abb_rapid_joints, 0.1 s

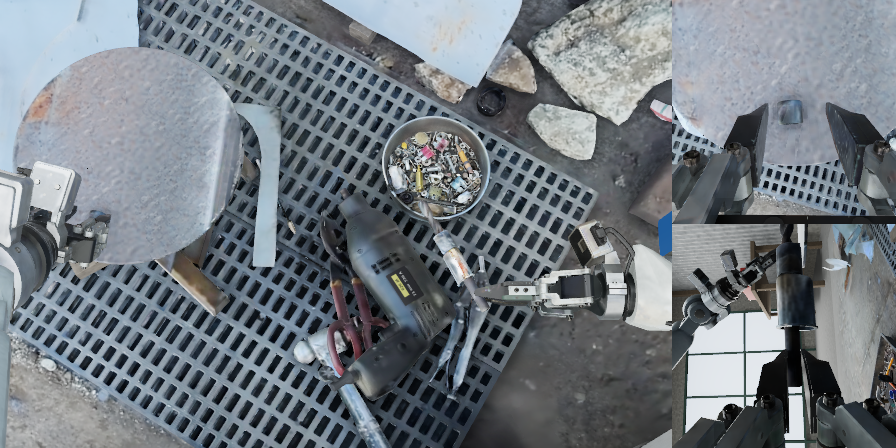R joints -88 42 0 107 103 -19 -34, 283 -24 324, 50 87 3, 1 3 -100, 10. L joints 116 43 -43 -87 -96 11 26, 565 307 352, 36 -36 -86, -70 -71 1, 38. Camera 167 228 1373, 24 -14 -96, -50 -87 0
T_ROB_R: MoveAbsJ [-88.1,42.2,0.2,107.2,103.1,-18.6,-34.4], vmax, fine, tool0;
T_ROB_R: g_MoveTo 10.2;
T_ROB_L: MoveAbsJ [115.9,42.7,-43.2,-87.2,-95.6,10.7,25.7], vmax, fine, tool0;
T_ROB_L: g_MoveTo 37.7;

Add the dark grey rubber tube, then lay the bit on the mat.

T_ROB_R: g_MoveTo 0.0;
T_ROB_L: MoveAbsJ [116.5,42.8,-43.1,-86.9,-95.4,10.5,25.7], vmax, fine, tool0;
T_ROB_L: g_MoveTo 38.4;
